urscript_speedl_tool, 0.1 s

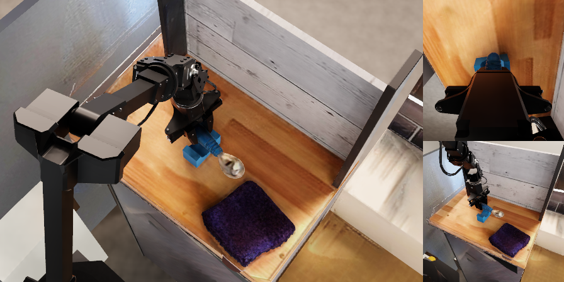R -21 842 382, 11 99 -9, 76 -2 65, 22. Camera 904, 0 92 40, 100 0 0

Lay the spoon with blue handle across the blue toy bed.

speedl(in_tool([0.061, 0.001, 0.038, -0.03, -0.06, -0.13]), a=5)
rq_move(255)
